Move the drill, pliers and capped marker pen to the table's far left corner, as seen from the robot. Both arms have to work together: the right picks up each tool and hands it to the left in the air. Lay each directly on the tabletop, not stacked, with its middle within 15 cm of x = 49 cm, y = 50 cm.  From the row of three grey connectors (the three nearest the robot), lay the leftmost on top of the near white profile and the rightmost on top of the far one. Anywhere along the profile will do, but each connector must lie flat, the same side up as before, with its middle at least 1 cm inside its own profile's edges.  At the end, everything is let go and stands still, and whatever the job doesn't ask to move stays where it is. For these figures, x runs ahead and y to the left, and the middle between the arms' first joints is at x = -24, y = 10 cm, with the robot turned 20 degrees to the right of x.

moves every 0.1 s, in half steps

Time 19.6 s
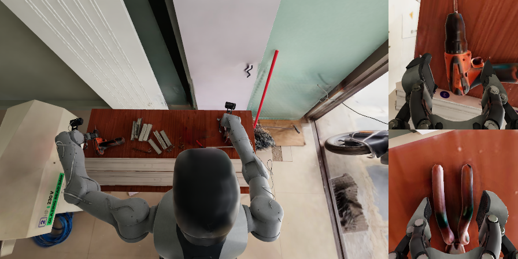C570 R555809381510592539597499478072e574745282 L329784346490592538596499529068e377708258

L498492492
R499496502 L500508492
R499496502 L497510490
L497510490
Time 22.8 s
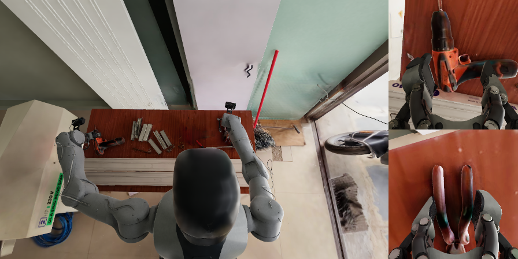C570 R554808381510591539597499478056e574745282 L337782347499591541595488529068e376707255

R500500500500500500486 L602488509511498466500
R500474500500500500460 L615488510513498463500
R500448500500500500460 L619488509512500461500
R476424504505498511460 L621486509512500461500
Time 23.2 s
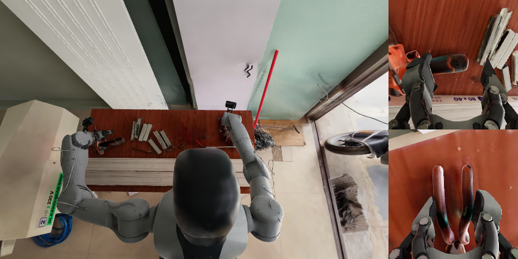C570 R553802381508592539597501477056e575745282 L361779350523584550587460527068e374707248

R454418506506496523490 L621486511512498461500
R424436502507494540490 L623488510512498459500e501522475
R404456499509494549490 L621490511512500459500e506532478
R393466496508496554490 L625490511514500459500
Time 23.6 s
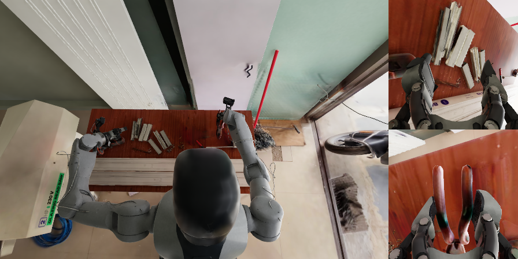C570 R537791381481588543594530481056e575746280 L386776354545569557572434523068e374710244

R390466493506494554490 L625488511514498459500
R391464495506494554490 L627488511514498459500
R391464495506494554490 L625488511514500459500
R390466493506494554490 L627486511513500457500e530568490
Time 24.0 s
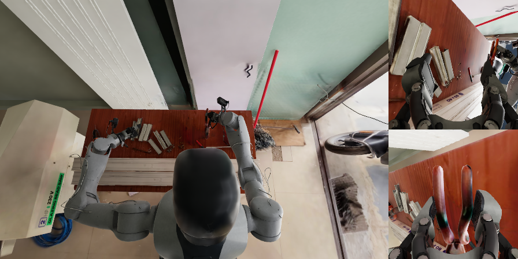C570 R515783380448572546576563488056e567751276 L412772357561547564549414516068e377718242

R390466493506496554490 L625486511513498457500e539578491
R390466493506496554490 L626484513513498457500
R390466491507494556490 L626484513513498457500
R390466493505494555490 L622484512514498459500
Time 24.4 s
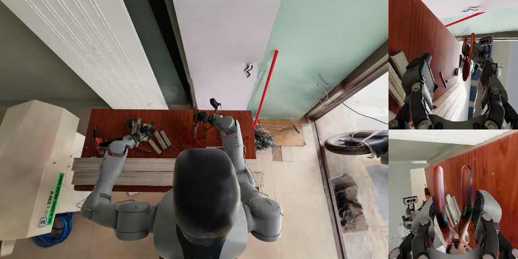C570 R494776379423544547547588494056e556753272 L437769360570520568522403507068e386733242

R390466493505494555490 L619486511512498459500
R390462493506494554490 L598488511509500466500
R392462492505494555490 L580488511509500473500e560552508
R412468495504494545490 L539492508505498486500e538532502
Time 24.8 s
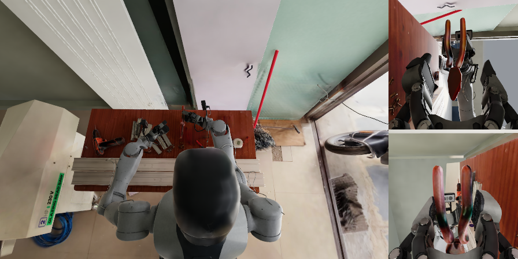C570 R473769378411511545512599499056e546751273 L455767362572500569501400500068e397743243

R431474496503496532490 L513496503
R463484500502498516490 L494500502
R484490500502498506490
R499492502
